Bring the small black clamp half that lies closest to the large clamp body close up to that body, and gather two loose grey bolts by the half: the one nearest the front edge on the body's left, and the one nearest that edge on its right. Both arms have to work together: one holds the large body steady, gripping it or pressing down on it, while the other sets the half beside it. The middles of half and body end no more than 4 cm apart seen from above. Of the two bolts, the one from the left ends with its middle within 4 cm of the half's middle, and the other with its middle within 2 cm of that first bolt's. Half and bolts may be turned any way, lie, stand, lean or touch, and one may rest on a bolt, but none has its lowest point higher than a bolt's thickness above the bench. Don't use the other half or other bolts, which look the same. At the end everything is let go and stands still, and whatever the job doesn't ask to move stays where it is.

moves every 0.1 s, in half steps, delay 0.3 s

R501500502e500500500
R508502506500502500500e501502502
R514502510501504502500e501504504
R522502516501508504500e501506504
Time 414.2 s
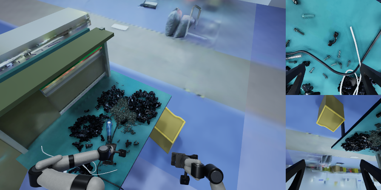C549 R564720324505582557400500510089e597719236 L454775338499600501495501400089e398687289

R528498523504510505500e502506506
R532500528502510508500e502508508
R537504530503512510500e502510512
R540504533506514511500e502514512
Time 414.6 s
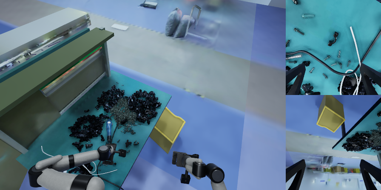C549 R566721326504582557401497512089e597720236 L454775338499600501495501400089e398687289

R541506537504516511500e502514514
R544508540504516511500e502514520
R544512545504514513500e502516520
R544516547503514516500e501518523
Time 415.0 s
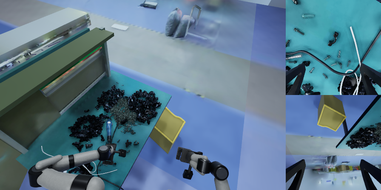C549 R573723332502582558403488520089e598722238 L454775338499600501495501400089e398687289

R540520548503514516500e500518525
R537524551503514516500e500520527
R532530553503512516500e500520532
R524534555500512515500e498520534
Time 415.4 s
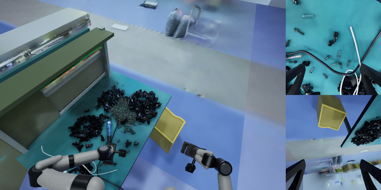C549 R581728340498581558407477529089e598726242 L454775338499600501495501400089e398687289

R514536558500510515500e498518539
R505540561500506513500e496516541
R495542563500504513500e493516544
R482544562499502511500e492516547
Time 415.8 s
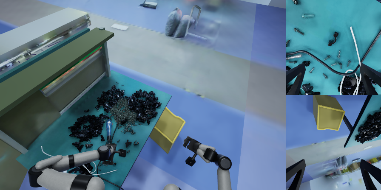C549 R586736351492581558413466536089e597730249 L454775338499600501495501400089e398687289

R470544564499498509500e490512549
R457546564498496507500e490508554
R444542562499494504500e488506554
R433540559499490503500e486504555
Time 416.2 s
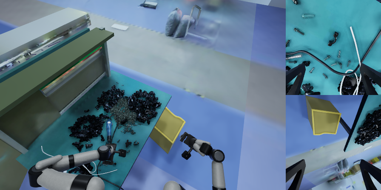C549 R583748363485582556417459538089e596734257 L454775338499600501495501400089e398687289

R423540556499486498500e483500558
R415536550501484496500e483496558
R405530545501482496500e480494557
R403530537501480491500e480490557
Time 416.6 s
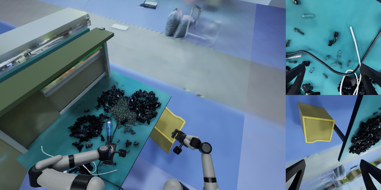C549 R569759374478583552417456534089e593735268 L454775338499600501495501400089e398687289

R401526531503478489500e480486555
R400524523505476488500e479484553
R403522518506474486500e478482549
R404520509507472483500e477480547
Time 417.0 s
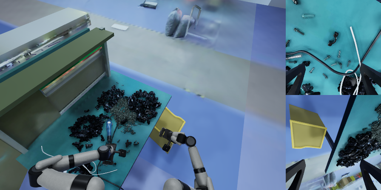C549 R549769381473584547411460522089e589734279 L454775338499600501495501400089e398687289

R409518504507474483500e477478545
R418516499509474482500e477476541
R427518496510472480500e479476538
R434518491510474480500e479476534
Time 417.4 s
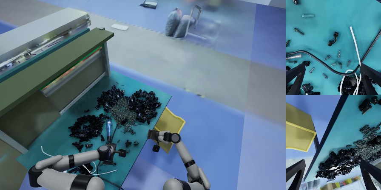C549 R527775382472586543405468502089e584731288 L454775338499600501495501400089e398687289

R440516490511476482500e481476531
R448514489509476482500e481476527
R459512490509478482500e483478524
R467510489510480484500e485480519
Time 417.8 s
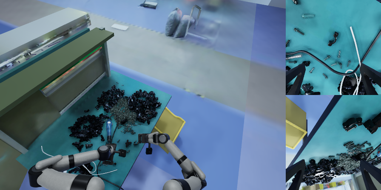C549 R511781379474587542404480482089e580727295 L454775338499600501495501400089e398687289

R471510488510482486500e488482516
R481510493508484487500e490484514
R486506496507488489500e491486511
R493504498506492492500e494490508
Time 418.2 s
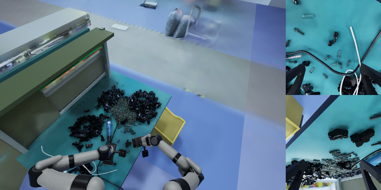C549 R502784375476587542406491466089e577724299 L454775338499600501495501400089e398687289

R497504499505494494500e495492506
R501502504e499496503
R504498507
R504498505
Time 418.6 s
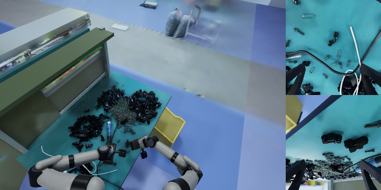C549 R499786373477587543409496459089e575722301 L454775338499600501495501400089e398687289

R506498505
R506498505
R506498506
R506498505
R506498505
R506498505
R504498505
R504498505
R504498505
R505500503
R505500503
R503500503
R503500503
R503500503
R503500503
R505500503
R504508505501502497487 L511506522498504488460
R502516506501502497487 L523514541499508477460
R501524508501500497494 L524520555497508471460
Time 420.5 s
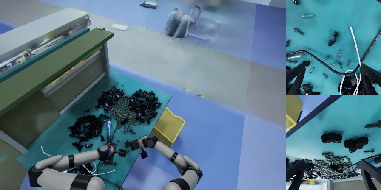C549 R499786373477587544409497458089e575721301 L454775338499600501495501400089e398687289

R497526505 L531524551494510468460
R494534502 L531522557494512468463
R494538502 L538522553494512466479e511536528
R495540504 L539524551492512467500e517544532
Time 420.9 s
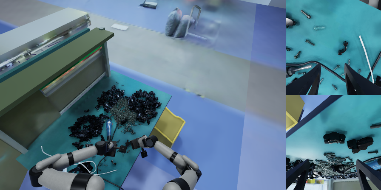C549 R499788375478587545409499458075e574722302 L459777347515599499489501401030e397690291

R495538504 L539520557492512469500
R495534504 L543520556492512467500
R494532502 L542524547490512468500
R496520501 L529518524491508480500
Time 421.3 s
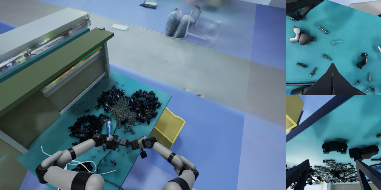C549 R498795377479587545409499458075e571725303 L465781360537593493481501402000e399697296

R497516499 L528514523495508483500
R498514501 L529510526496510480500
R500516500 L525512532494506481500
R499514498 L524514516493506485500
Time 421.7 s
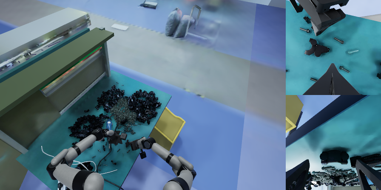C549 R497799377478587545409499458075e569727303 L470785368552584486475500403000e404708302

R499510498 L523514512497504490500
R499506498 L518512509498504492500
R499504496 L513512507498502494500
R501506496 L510512505499502496500
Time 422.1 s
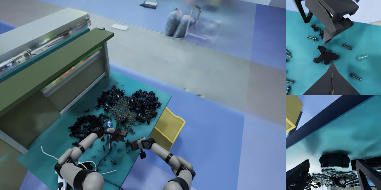C549 R497801378478587545409499458075e568728303 L474787374560578481471499404000e409715305

R501506497 L509510503
R501506497 L508508504499502496500
R501504497 L508506504
R501504497 L508508504499502496500
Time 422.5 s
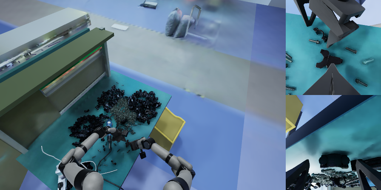C549 R497801378478587545409499458075e568728303 L476789375562575480470499405000e412719307

R501504497 L507506502
R501504497 L504502501
R501504497
R499504498
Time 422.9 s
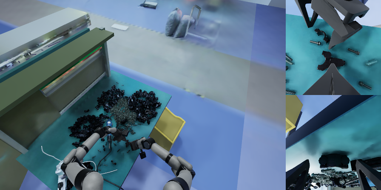C549 R497801378478587545409499458075e568728303 L478791376564574479469499405000e414720308

hold
hold
hold
hold
